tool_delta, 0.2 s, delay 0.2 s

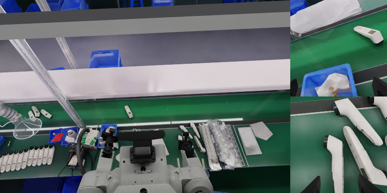R 272 1282 446, 4 79 61, 100 0 -7, 45. L -289 1220 523, -3 37 93, 95 30 -9, 90. Camera 1400, -2 82 57, 100 2 0

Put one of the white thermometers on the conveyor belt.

R477495554502500499501 L501502499500500500499
